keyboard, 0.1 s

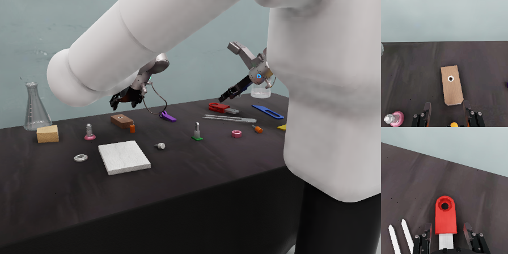R 134 309 1183, -56 65 51, 67 0 74, 56. L -204 285 992, -39 67 63, 85 1 52, 56. Camera 366, 0 34 94, 100 0 0

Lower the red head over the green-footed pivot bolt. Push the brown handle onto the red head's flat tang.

R> a2 f4 w3 x1 L> a1 f4 w6 i1 q1 x1
